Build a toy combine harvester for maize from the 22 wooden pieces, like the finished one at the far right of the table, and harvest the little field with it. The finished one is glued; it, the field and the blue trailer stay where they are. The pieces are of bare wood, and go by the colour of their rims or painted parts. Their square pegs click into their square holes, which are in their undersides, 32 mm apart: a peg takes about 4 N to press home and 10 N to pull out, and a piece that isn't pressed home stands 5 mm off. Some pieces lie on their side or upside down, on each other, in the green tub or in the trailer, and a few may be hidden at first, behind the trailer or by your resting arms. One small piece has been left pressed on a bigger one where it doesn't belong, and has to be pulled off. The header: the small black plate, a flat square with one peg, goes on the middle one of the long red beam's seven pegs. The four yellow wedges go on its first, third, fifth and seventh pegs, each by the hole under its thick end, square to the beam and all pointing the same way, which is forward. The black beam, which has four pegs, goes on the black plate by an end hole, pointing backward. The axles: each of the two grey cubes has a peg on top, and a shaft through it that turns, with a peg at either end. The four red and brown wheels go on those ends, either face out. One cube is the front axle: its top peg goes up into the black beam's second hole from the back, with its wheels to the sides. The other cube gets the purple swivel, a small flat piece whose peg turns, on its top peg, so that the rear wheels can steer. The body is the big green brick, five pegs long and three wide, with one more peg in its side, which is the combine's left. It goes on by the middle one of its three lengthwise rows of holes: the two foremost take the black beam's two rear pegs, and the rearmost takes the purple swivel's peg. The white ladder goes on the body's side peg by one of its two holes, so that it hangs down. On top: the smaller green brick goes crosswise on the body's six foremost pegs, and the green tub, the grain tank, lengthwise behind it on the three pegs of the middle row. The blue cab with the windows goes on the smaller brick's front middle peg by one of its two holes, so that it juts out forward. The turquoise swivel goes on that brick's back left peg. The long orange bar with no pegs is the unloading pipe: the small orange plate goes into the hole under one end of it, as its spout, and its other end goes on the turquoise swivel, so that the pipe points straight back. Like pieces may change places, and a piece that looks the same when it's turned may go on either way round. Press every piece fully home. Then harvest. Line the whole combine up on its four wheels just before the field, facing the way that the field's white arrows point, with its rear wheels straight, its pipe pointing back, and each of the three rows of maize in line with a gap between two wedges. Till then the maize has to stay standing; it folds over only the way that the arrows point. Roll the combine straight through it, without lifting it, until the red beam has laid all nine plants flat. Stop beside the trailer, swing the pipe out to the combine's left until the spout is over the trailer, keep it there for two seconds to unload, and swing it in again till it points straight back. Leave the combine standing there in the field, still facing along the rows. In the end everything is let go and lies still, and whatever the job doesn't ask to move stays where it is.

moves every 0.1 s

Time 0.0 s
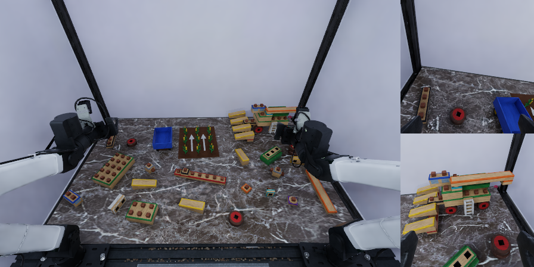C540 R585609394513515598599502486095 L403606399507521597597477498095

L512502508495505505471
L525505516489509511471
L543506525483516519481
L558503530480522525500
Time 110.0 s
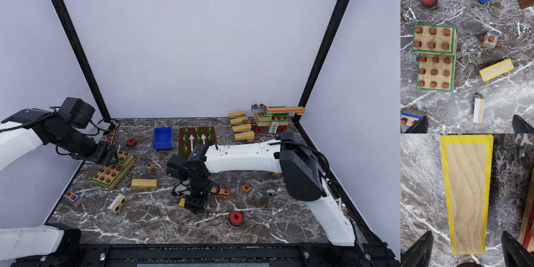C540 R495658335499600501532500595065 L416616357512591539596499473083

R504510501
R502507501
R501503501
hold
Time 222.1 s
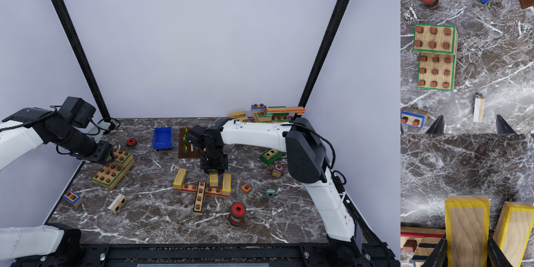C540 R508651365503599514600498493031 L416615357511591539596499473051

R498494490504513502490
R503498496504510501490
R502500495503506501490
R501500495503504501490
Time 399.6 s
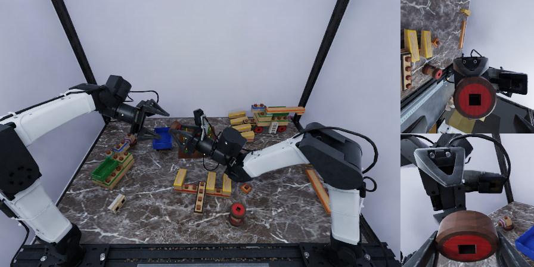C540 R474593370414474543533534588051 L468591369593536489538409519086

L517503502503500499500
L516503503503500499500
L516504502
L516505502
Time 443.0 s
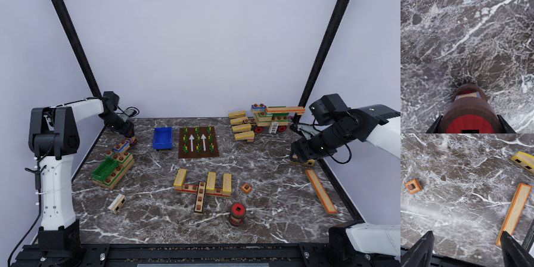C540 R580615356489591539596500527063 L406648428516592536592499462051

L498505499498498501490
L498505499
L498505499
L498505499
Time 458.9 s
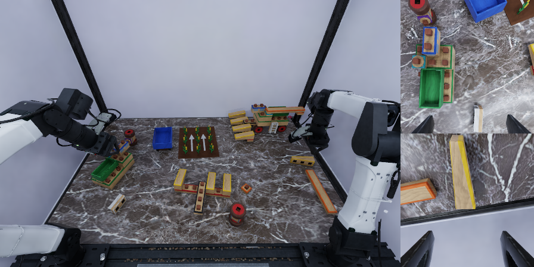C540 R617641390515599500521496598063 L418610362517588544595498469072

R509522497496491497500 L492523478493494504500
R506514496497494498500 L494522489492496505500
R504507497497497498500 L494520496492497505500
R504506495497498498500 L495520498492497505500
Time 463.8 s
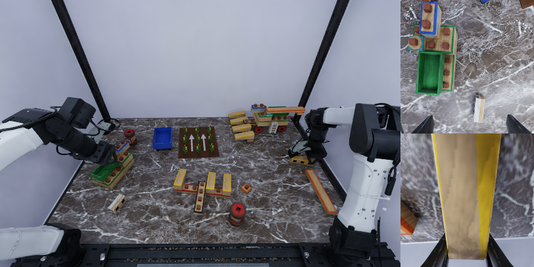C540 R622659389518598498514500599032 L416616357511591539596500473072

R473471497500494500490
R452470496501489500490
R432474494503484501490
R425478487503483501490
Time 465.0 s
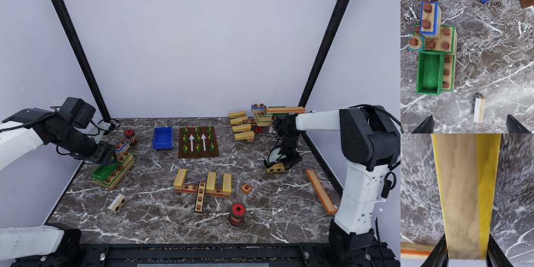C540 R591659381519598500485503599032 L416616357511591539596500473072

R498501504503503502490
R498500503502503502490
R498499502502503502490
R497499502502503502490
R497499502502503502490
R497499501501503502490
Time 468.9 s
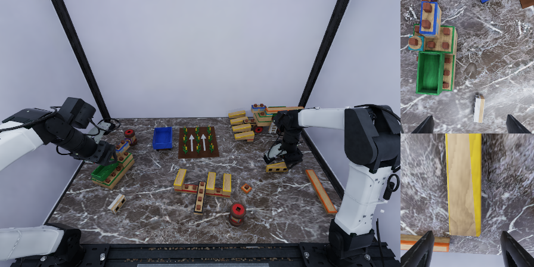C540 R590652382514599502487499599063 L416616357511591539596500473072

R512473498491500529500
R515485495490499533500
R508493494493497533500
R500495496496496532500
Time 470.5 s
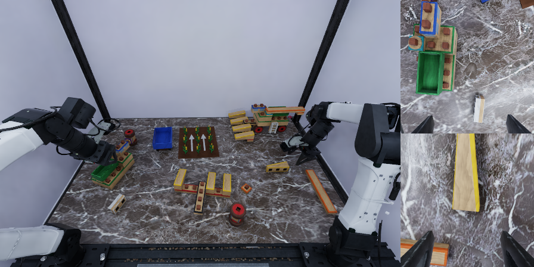C540 R596648382467594496488500599063 L416616357511591539596500473072

hold
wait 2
R497503498
R493507496
R490511496
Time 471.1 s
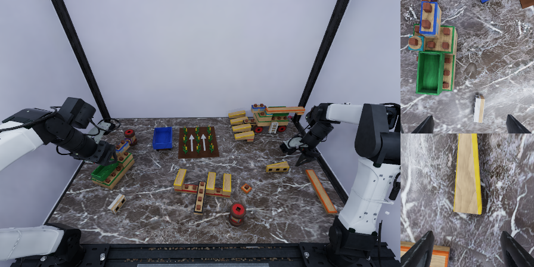C540 R595649382467594496488500599063 L416616357511591539596500473072

R488512498500500499500
R489511501
R491511502
R494513502
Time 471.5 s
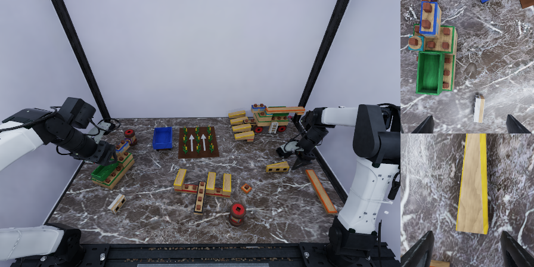C540 R592654380467594495485500599063 L416616357511591539596500473072

R495513502
R494514503
R493515502
R493515503
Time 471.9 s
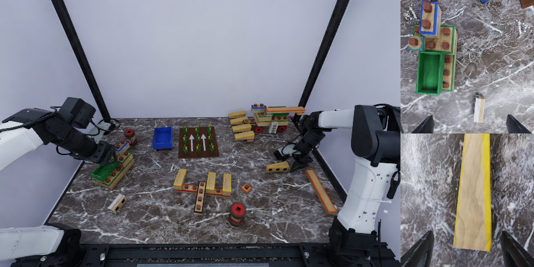C540 R591658380467594495485500599063 L416616357511591539596500473072

R493514503
R496509504
R497505503
R498501502
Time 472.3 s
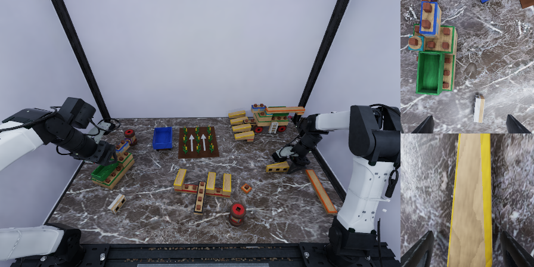C540 R590661381467594496485499599063 L416616357511591539596500473072

R498500501
hold
hold
hold
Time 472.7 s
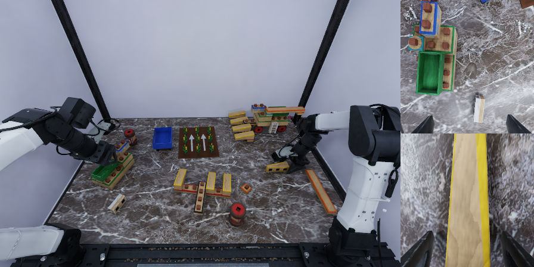C540 R589661381467594496487500599063 L416616357511591539596500473072

hold
hold
hold
hold
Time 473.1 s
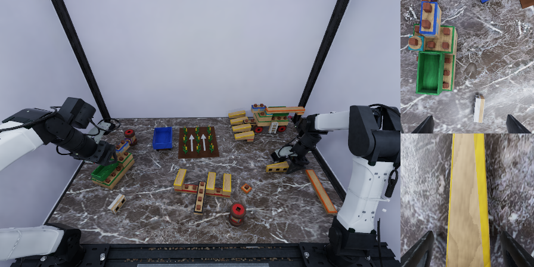C540 R589661381467594496488500599063 L416616357511591539596500473072

R501500500500499500460 L506495503497495495500
R501500500500499500460 L512491505494490491500
R501500500500499500460 L521485509490483485500
R501500500500499500469 L529478511488477479500
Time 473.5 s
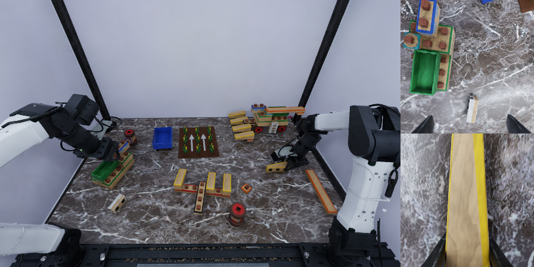C540 R589661381467594496488500599032 L419615360514593535598493481072

R501500500500499500469 L534478511484471475500
R501500500500499500469 L537482509480467474500
R499482502501499499490 L538487507476465474500
R498465504501498498490 L539489506473464474500
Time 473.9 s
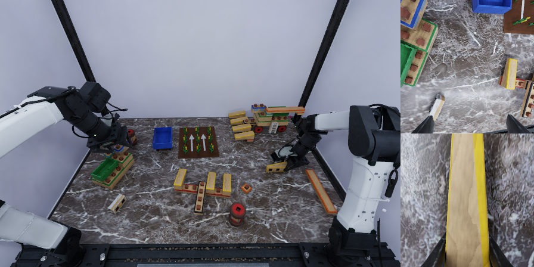C540 R589661381467594495488501599032 L429611365525593525595471512072

R489445515505492490490 L539489505472463476500
R480428528510486483490 L539489504470463477500
R467427533515481476490 L540489503469463479500
R461433531517479471490 L539490503467463480500
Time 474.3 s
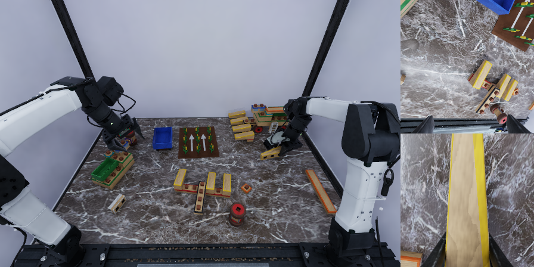C540 R579644391480598502470492595032 L440610369537592512577462551072

R456456528520481469490 L539490503466463482500
R453474530522484468490 L538491502464464484500
R448489531525487470490 L537491501464466486500
R444492535529489473490 L535491499464467487500
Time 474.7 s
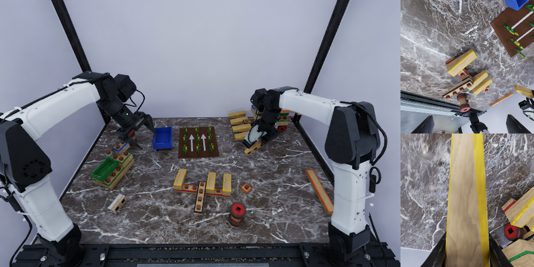C540 R559637396504598518444487582032 L451610373548588499551473582072

R439485535533491478490 L531492497466470490500
R435473535537492483490 L528493495468473491500
R432466530539494488490 L526499493476481493500
R431463524539495491490 L524506491483487495500
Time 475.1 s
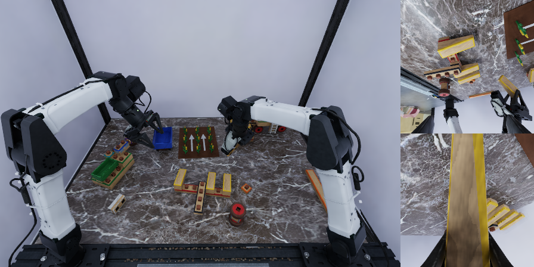C540 R539636400515590541430481568032 L458610374554584491531490595072

R431461514538497494490 L517504491489492496500
R430459508538498497490 L511503493492495497500
R431456500537499500490 L505499496495497497500
R432454493537500503490 L503497497496498497500
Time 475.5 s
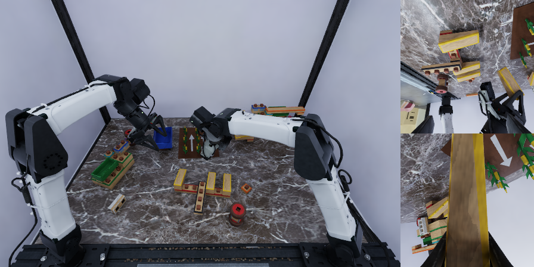C540 R513631396514572568419469550032 L462612373555583489525496597072

R435452486536501505490 L502497496496498497500
R437451480535501507490 L502498496496499497500
R441452472534502510490 L501498496496499498500
R444452466533502512490 L500498497497499499500
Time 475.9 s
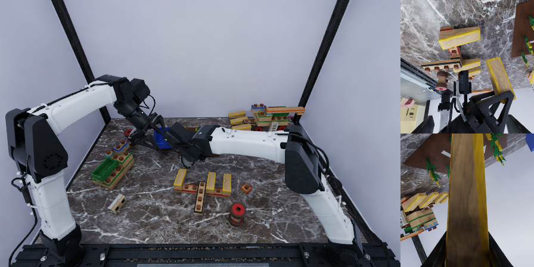C540 R494625387507556582416459535032 L462612372557581488525497597072

R453454465531504514490 L499499498
R460456466528505515490
R472460475524506515490
R482463483520507514490
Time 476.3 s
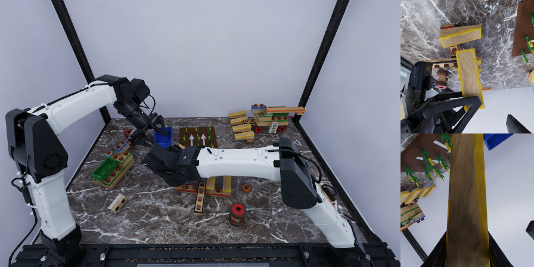C540 R477620371499538593417449520032 L463611372558581487524498597072

R493467495516508512490
R499471502512508511490
R502474506510508510490
R502476506509507510490
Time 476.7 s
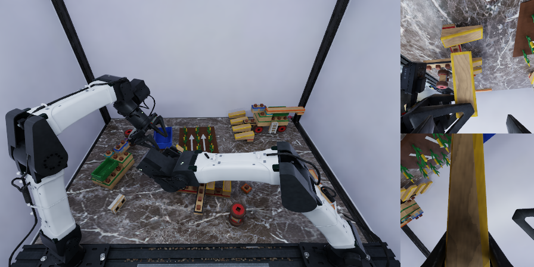C540 R476618370499533594418446518032 L463611372557581486524499597072

R502477507508506509490
R502478506508506509490
R502480505507505508490
R502484503505504506490
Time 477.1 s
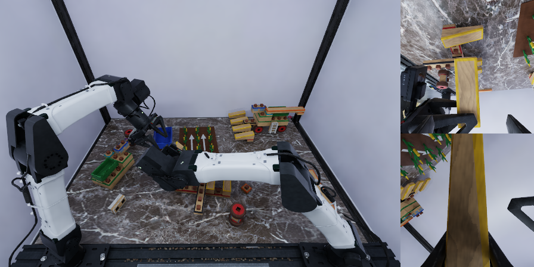C540 R476614371501528596422440518032 L463612372557581486524500597072

R502489502503503504490
R501493501
R501498500
R501502500
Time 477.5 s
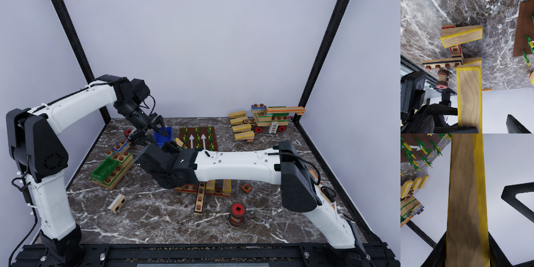C540 R476611371502525597425436518032 L463611372557581487524499597072

R501504499
R500504499
R500504499
R501504500
R500504500
R500504499
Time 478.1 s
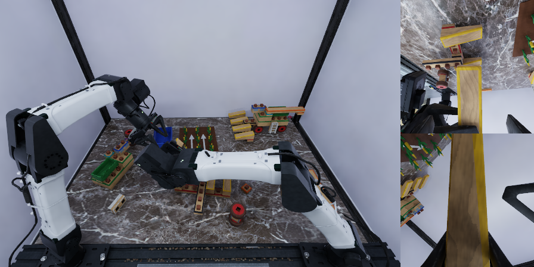C540 R476611371502525597424437518032 L463611372557581487524499597072

R500503499
R499503500
R499503500
R499502500
R499502499
R499502500
R499502500
R499502500 L505504500
R499502500 L509507499500501500500
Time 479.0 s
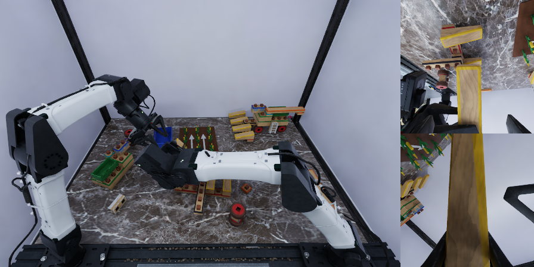C540 R476612371502526597424438518032 L463611372557581487524499597072

L514513498
L518518496
L520524495
L519527495
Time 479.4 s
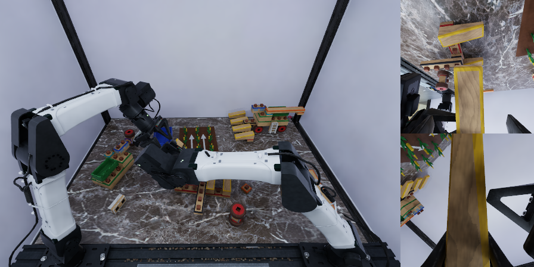C540 R476612371502526597424438518032 L467615371557581486526499597072

L516525497
L513522498
L509516499
L508510498
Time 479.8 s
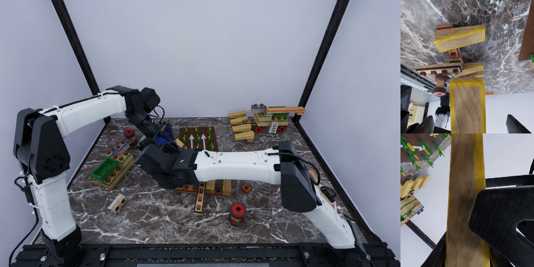C540 R476612371502526597424438518032 L469620371556582487525499597072

L507506497
L506506496
L506506495
L506505495
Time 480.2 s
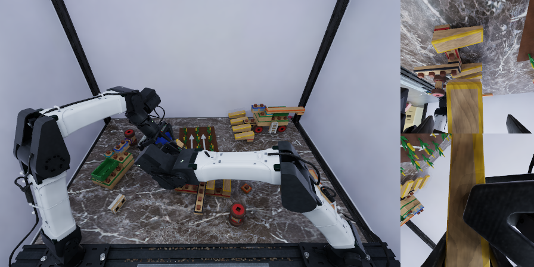C540 R476612371502526597423438518032 L469621371556582487524499597072

L505504495
L505501495
L505500495
L504499495
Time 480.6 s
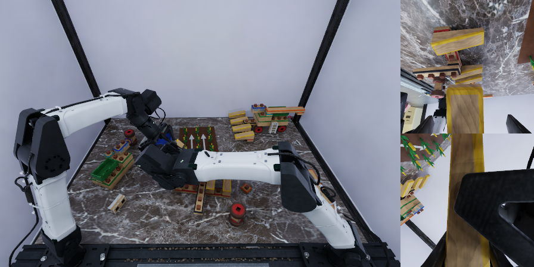C540 R476612371502526596423439518032 L470622371556582487524499597072

L504498496
L504497496
L504497496
L503500496498502498500
L502503496498501497500
L502506496498501496500
R499498500 L502506497498501495500
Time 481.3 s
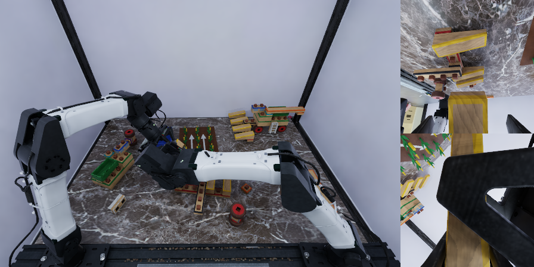C540 R476612371502526597423439518032 L470624370556581486524500597072

L501500499499501496500
L501495501500501496500
L500493501501501496500
L500493501501501496500
L500494501501501496500
